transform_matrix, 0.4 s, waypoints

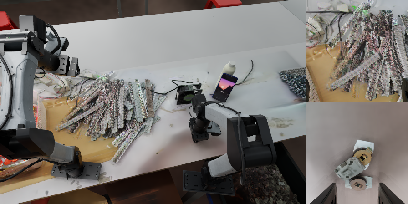R 201 -231 22, 0 0 -100, -98 -19 0, 45. L 280 321 323, 49 0 -87, 0 -100 0, 98. Camera -192 -39 842, 57 3 -82, 8 -100 3
right matrix: 0.188 -0.982 0.001 0.201 -0.982 -0.188 0.003 -0.231 -0.002 -0.002 -1.000 0.022; gripper: 0.045
left matrix: 0.870 -0.002 0.494 0.280 -0.002 -1.000 0.000 0.321 0.494 -0.001 -0.870 0.323; gripper: 0.098

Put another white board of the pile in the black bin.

right matrix: 0.197 -0.980 -0.004 0.201 -0.980 -0.197 0.008 -0.231 -0.009 0.002 -1.000 0.009; gripper: 0.022
left matrix: 0.870 -0.002 0.494 0.280 -0.002 -1.000 -0.001 0.321 0.494 -0.001 -0.870 0.323
